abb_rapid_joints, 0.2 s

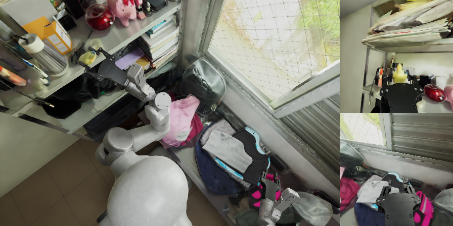R joints -4 19 31 -126 2 55 53, 456 -306 377, 86 34 -37, 37 -93 2, 37. L joints -43 -3 3 -134 98 62 19, 135 420 779, -38 80 47, 92 37 11, 45. Camera 119 25 1201, 20 24 -95, 76 -65 0
T_ROB_R: MoveAbsJ [-4.4,19.4,30.7,-125.7,1.5,54.8,53.0], vmax, fine, tool0;
T_ROB_R: g_MoveTo 36.9;
T_ROB_L: MoveAbsJ [-43.1,-2.9,3.3,-133.8,97.7,62.3,19.5], vmax, fine, tool0;
T_ROB_L: g_MoveTo 45.2;

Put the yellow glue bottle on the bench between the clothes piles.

T_ROB_R: g_MoveTo 36.2;
T_ROB_L: MoveAbsJ [-37.7,-2.8,6.9,-134.8,94.3,60.9,21.5], vmax, fine, tool0;
T_ROB_L: g_MoveTo 0.0;
